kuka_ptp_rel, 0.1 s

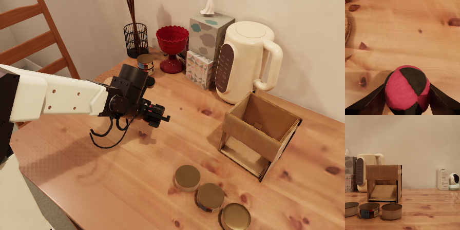R joints 6 97 56 -7 -1 -1, 428 51 105, 65 9 -75, 14 -99 0, 46. Camera 41 -284 622, 58 38 -72, 55 -83 0

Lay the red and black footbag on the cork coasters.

PTP_REL {A1 3.35, A2 1.62, A3 2.70, A4 -1.29, A5 -0.17, A6 -0.52}
GRIP(35.6)
